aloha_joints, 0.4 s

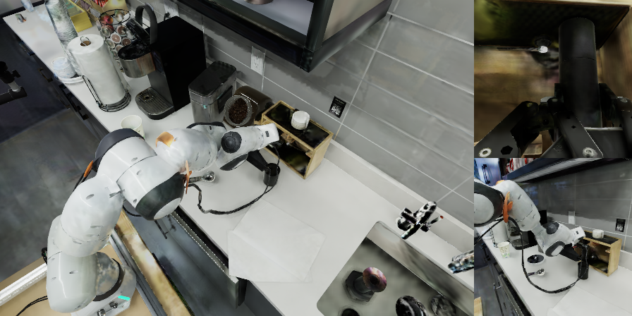R joints -19 33 25 -112 9 198 -24, 793 31 109, 80 12 -59, -14 99 0, 41. Camera 201 -421 956, 37 45 -81, 77 -64 0
[-0.333, 0.575, 0.434, -1.959, 0.152, 3.459, -0.411, 0.47]

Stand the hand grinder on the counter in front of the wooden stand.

[-0.440, 0.499, 0.524, -2.122, 0.121, 3.538, -0.394, 0.01]
